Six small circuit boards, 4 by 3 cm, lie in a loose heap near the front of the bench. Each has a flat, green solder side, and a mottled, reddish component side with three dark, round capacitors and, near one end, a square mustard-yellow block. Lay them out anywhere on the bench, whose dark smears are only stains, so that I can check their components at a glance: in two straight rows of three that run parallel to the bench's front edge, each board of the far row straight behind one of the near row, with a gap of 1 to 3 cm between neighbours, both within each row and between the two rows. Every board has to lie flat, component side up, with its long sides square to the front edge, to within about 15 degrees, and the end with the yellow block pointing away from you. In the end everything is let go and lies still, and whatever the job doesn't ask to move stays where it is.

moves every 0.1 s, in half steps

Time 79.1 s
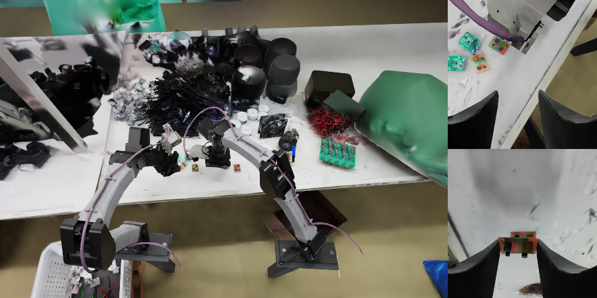C558 R504736379493600501489499599040 L459709364563565542562490422045

R506558518504500478490 L466538485509502527500
R509554509501502486490 L477540486502500520500
R507550505499502490490 L485540485500500516500
R502546504497502494490 L492538485495502511500
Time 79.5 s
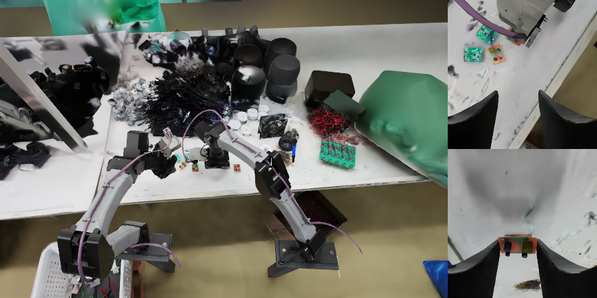C558 R505740381498600503488497599040 L455709364556568548563503422045

R502550500495502494490 L497534486493502507500
R504556496493502495490 L499534486490502503500
R505560493493502495490 L503532486488502501500
R507564489491502493490 L503532486488502501500
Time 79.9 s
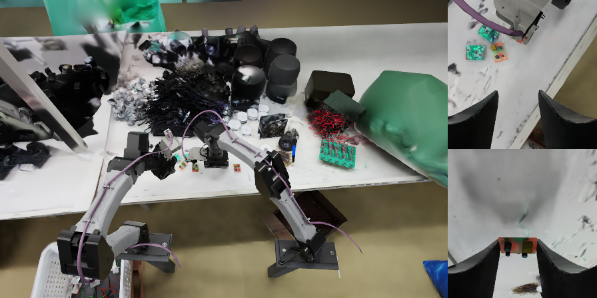C558 R504741382497600505489495599040 L455711363555569548563504422045

R511560487491502491490 L503526488490502501500
R509552489491502493490 L501522492492500499500
R509552489491502493490 L501514494494500499500
R509550489491502493490 L502506498
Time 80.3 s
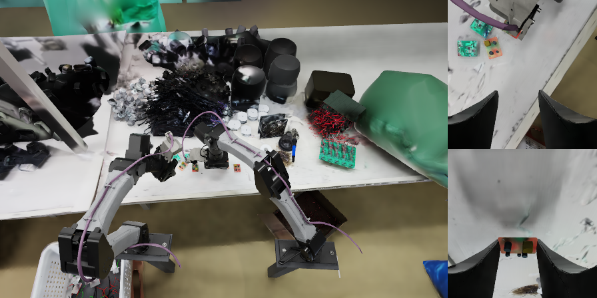C558 R504742382497600505489495599040 L455713362555570545562502422045

R509548489491502493490
R509548487491502493490
R509548487491502493490
R509542489491502493490
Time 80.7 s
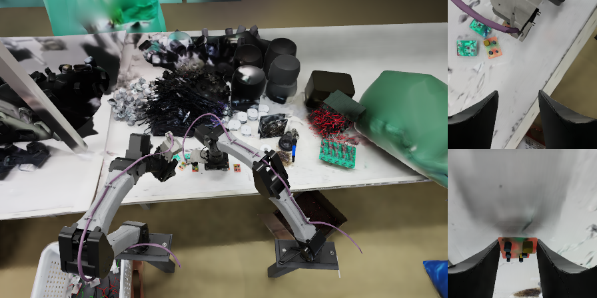C558 R505746381500600503489497599040 L455714362555571545562501422045

R505526493494502497490
R500508498
hold
R498496500
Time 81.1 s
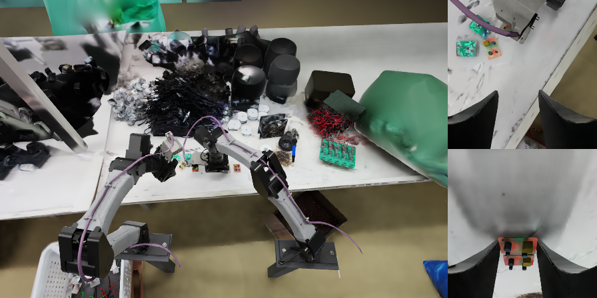C558 R505749380501600501489499599040 L455714362555570545562501422045

R498496500
R500496502
R498496500
R498496500
R498496502
R498496502
R498496502
R498496502
R496498502
R492498503498500504490
R492500503
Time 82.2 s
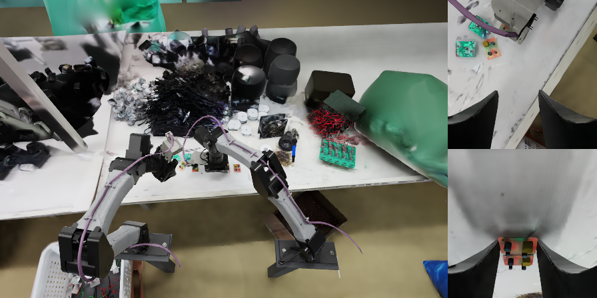C558 R505748381500600501489499599040 L455714362555570545562501422045

R494504503
R498506500
R500506500
R500506500
R500506500
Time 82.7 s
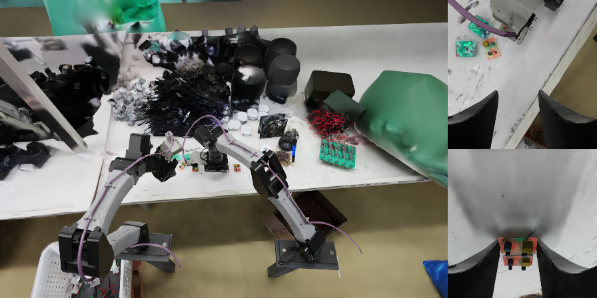C558 R504748381500600501489499599040 L455714362555570545562501422045

R500506500498500502515
R500504500498500502515
R502504500500500500513
hold
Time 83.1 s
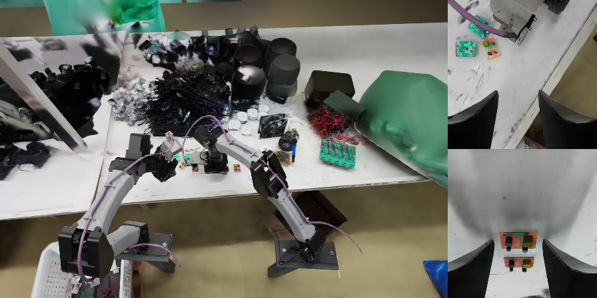C558 R504748380499600500489500599054 L455714362555570545562501422045

hold
R504502500
R497482506502498502500 L502502502498502504500
R489462513505498506500 L504504504497504508500
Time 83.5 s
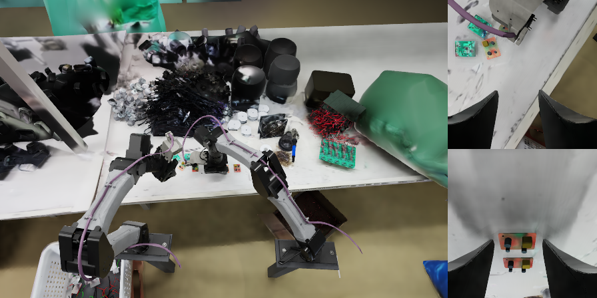C558 R504748381498600501489499599054 L455714362555571543562500421045

R493442511505498508500 L509508509494508517500
R497430506505498510500 L512504517494512525500
R525434486502498516500 L513504527497512528500
R544428476501498528500 L511506531499512532500
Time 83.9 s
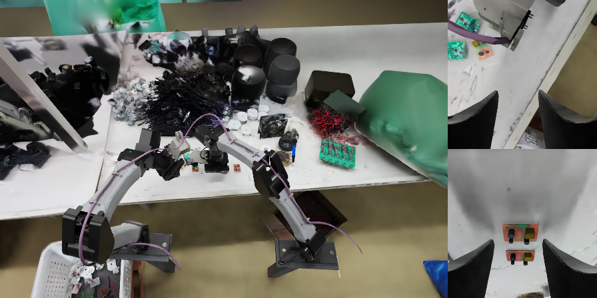C558 R505745379496600499489500599054 L459717363551579534557499418045

R544426478503500528500 L504504526503510526500
R548426475503498528500 L503502526502508524500
R551440465501496528500 L504502524502508522500
R561448450497496526500 L508502525502510524500
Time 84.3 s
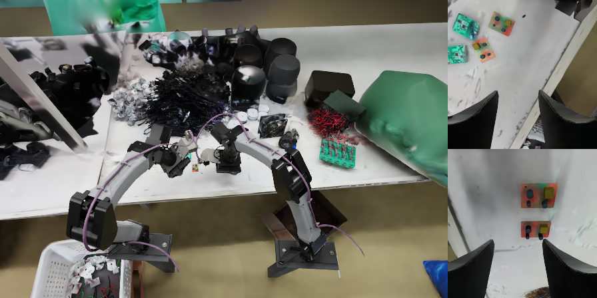C558 R515738374484599499490499599054 L461720365545585529553501415045

R547450465498496524500 L504502522502508520500
R545446468501496526500 L504500522504508520500
R548448461501494526500 L506502524502510520500
R560448452499494528500 L510504525500512522500
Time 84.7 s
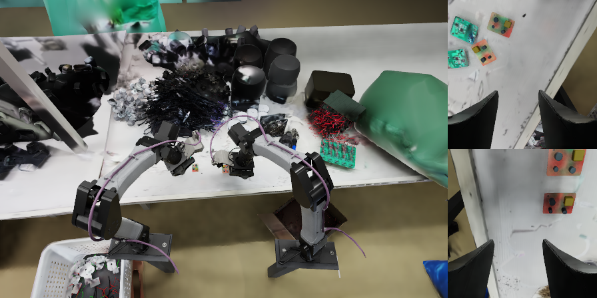C558 R526734368474597496490501600054 L463722367539589524549503413045

R543450468501496526500 L506502524502510520500
R541450468503496528500 L506502522502510520500
R546452461501494528500 L508500523502510520500
R558448454501494530500 L513504527500512522500
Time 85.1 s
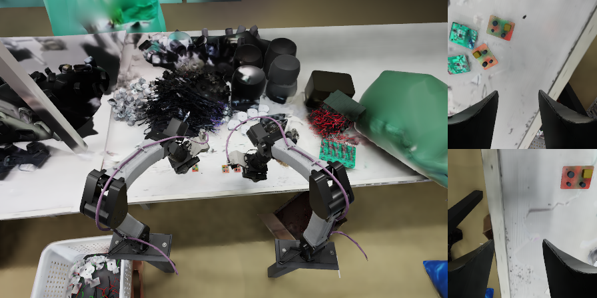C558 R535729363463593496491501600054 L465724369533592520545503411045

R539452468503494526500 L506502522502510520500
R539454462503492528500 L506502522502510520500
R544458456501492528500 L508502523502510520500
R557454448499494530500 L513506527502512522500
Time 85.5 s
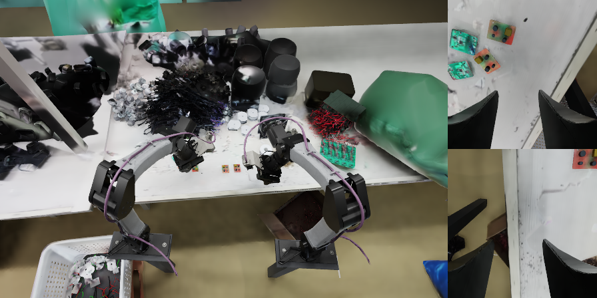C558 R543724358454589495491501600054 L467725371527595516541504409045

R537458464504492526500 L506504522502510518500
R535458464505492528500 L506504522502510520500
R542458458503492530500 L508502525500512522500
R552456455503492534500 L515506527500514522500
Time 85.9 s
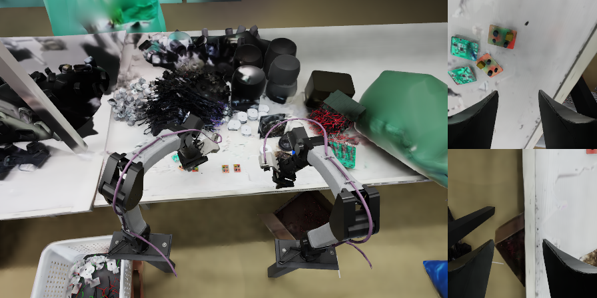C558 R554718351443582492492504600054 L470727373519597511536504407045

R539458466509490535500 L517512531499516526500
R526464475513488535500 L519514532497518530500
R507474485512490525500 L522516536497520532500
R495480492514490517500 L520518536497520532500
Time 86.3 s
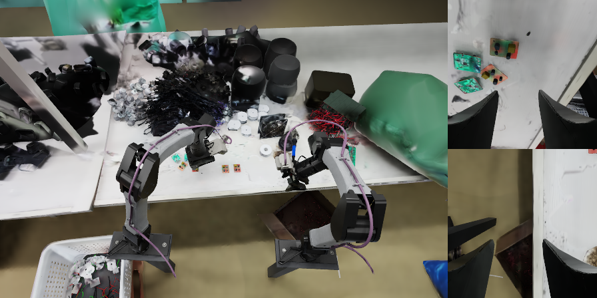C558 R561715348434574492491502600054 L473731376509600505530502405045

R489484493509494511500 L518516536497520532500
R491486491505496508500 L518514538497520532500
R495488488503498506500 L515512535497520532500
R495488488 L513510531497520530500
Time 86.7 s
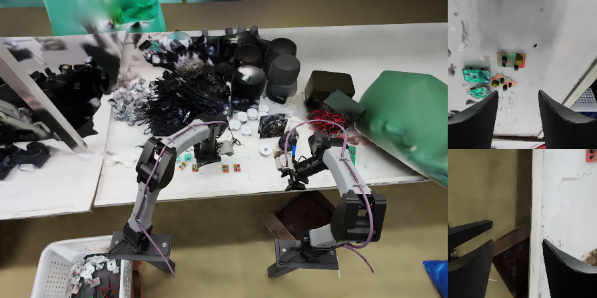C558 R560714348431572492487499599054 L478734380493600497521499402045

R497490492 L504512524500516524500
R498494496 L500516520504514518500
L493516513503510514500
L493516511505508510500
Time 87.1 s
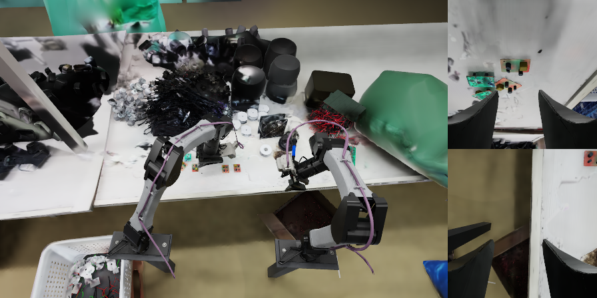C558 R559713347430571493487498599054 L478737382486599496517499402045

L493516509505508508500
L490520505503508508500
L486518497499508510500
L486518497499506510500
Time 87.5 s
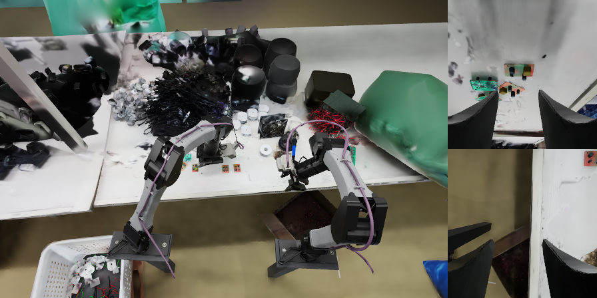C558 R559713347430571493487498599054 L479739383487599498517500401045

L486520497499506510500
L486520497499506510500
L485516495499506510500
L488514497499506510500
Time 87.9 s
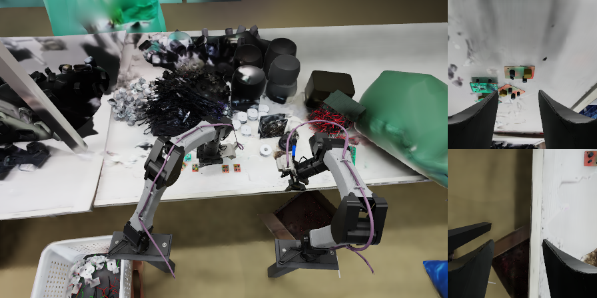C558 R559713347430571493487498599054 L479740383487599498517501401045

L488512497499506510500
L488512497499506510500
L488512497499506508500
L490510497499506508500
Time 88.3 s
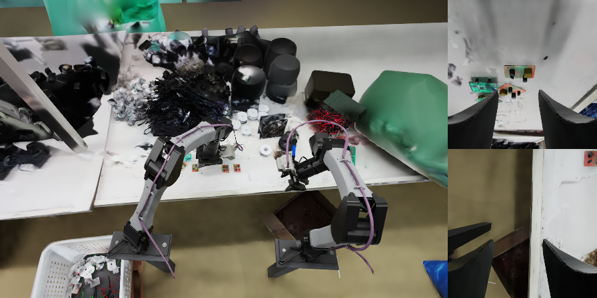C558 R559713347430571493487498599054 L477740383485599498515501401045

L494508499499504506500
L498504498
hold
hold
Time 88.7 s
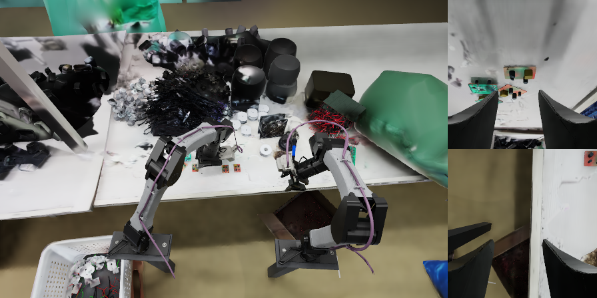C558 R559713347430571493487498599054 L477741383482598498514501401045

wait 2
L498510496500502498500
L497518494
L495520492
L500510496502502496500
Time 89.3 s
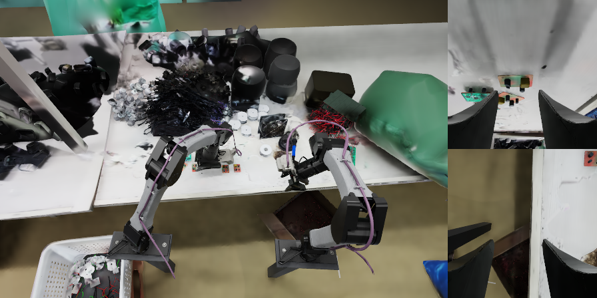C558 R559713347430571493487498599054 L476746381481598497513500401045

L500506500
L502502502
L502498504
L503498506
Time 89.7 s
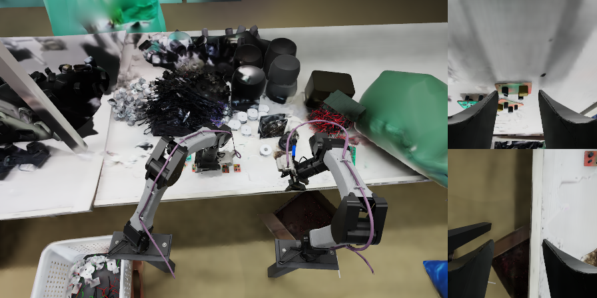C558 R559713347430571493487498599054 L475748381482598497512500401045

L503498506
L503498506
L503500506
L500498504
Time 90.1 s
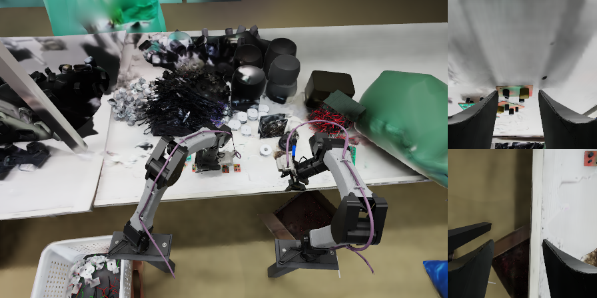C558 R559713347430571493487498599054 L476748381482598498512500401045

L500498504
L500496504
L500496504
L503496506
L502496504
L500494504
L500494504
L500494504
L502494502
L502494502
L502496502
L502496502
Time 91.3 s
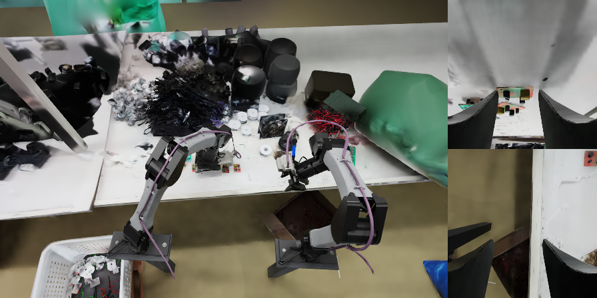C558 R559713347430571493487498599054 L476749381482598498512501401045

L502494502500500498472
L502496502500500498472
L502496502500500498485
L502496502500500498489
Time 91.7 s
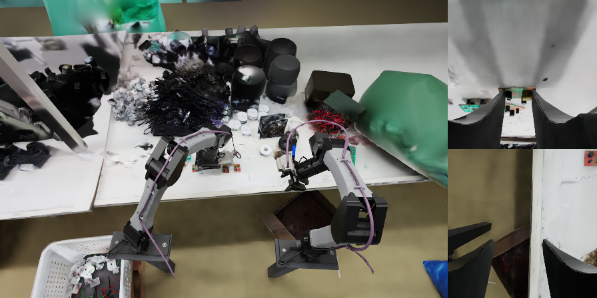C558 R559713347430571493487498599054 L476749381482598498511500401029

L502496502500500498489
L502496502502500498489
L507478509
L511460515506500495490
L514440517507498493490
L511428513508494495490
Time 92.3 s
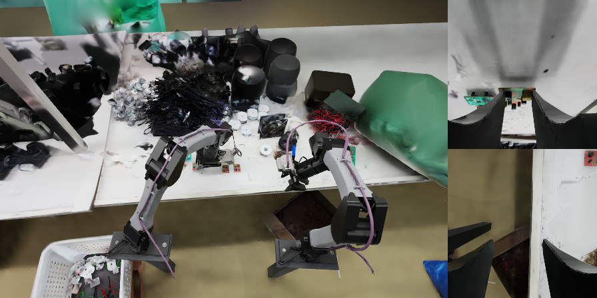C558 R559713347430571493487498599054 L477744382483599498511500401029

L508438501506478495490
L510456495506464495490
L508474483504450498490
L508482475502442498490
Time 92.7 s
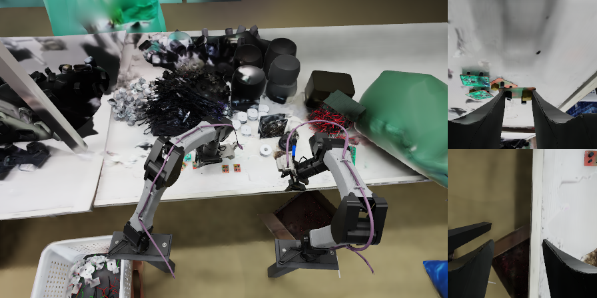C558 R559713347430571493487498599054 L477739381484599497522500402029

L508486475502438498490
L510486475502436498490
L512484479502434498490
L514482481504434498490
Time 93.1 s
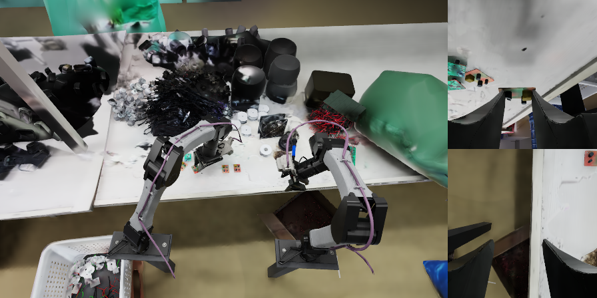C558 R559713347430571493487498599054 L478737376485598491548499412029

L517482484504434498490
L515482485504434498490
L515480489504434498490
L515478489504434498490
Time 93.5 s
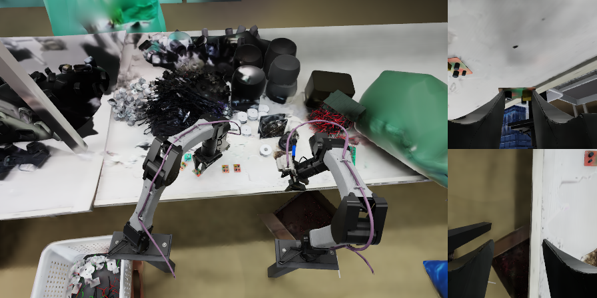C558 R559713347430571493487498599054 L479737373489598487574499433029

L517478490504434498490
L517478490504434498490
L515480490504436498490
L513484491502436500490
